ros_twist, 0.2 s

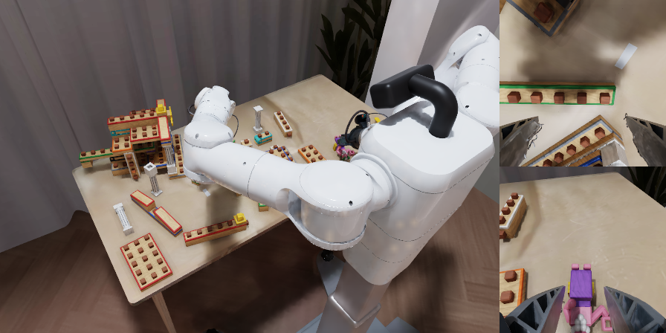R 385 -324 83, 74 -26 -62, -33 -94 0, 37. L 579 157 94, 23 12 -97, -46 89 0, 84. Camera -238 542 957, 57 -40 -71, -58 -82 0

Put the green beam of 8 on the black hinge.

right_twist: {linear: {x: 0.000, y: 0.000, z: 0.000}, angular: {x: 0.00, y: 0.00, z: 0.00}}
right_gripper: {position: 0.037}
left_twist: {linear: {x: -0.002, y: 0.001, z: 0.001}, angular: {x: 0.00, y: 0.00, z: 0.00}}
left_gripper: {position: 0.087}
